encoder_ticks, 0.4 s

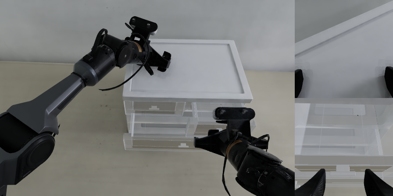R joints 32 72 -37 -52 28 70, 309 -202 182, 70 0 -71, 1 -100 2, 45. L joints -30 126 -120 1 37 0, 543 -10 243, 68 -37 -63, -48 -88 0, 99. Camera 5 -23 716, 61 3 -79, 6 -100 0
2415,2866,1628,1461,2369,2839,45,1706,3487,682,2059,2469,2042,99

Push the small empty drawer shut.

2343,2974,1527,1491,2308,2762,46,1709,3502,699,2054,2484,2053,99
